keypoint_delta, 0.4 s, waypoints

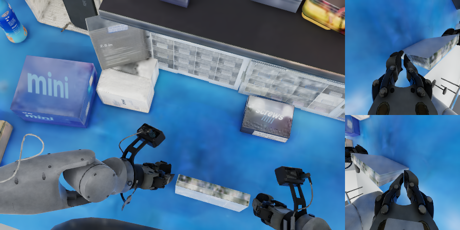R 206 931 115, -49 73 48, 84 54 4, 0. L -8 931 180, 67 73 14, 69 -54 -49, 0. Camera 1004, 0 94 35, 100 0 0

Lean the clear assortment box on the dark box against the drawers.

R494517470511473542513469547 L490518472514471539516468544
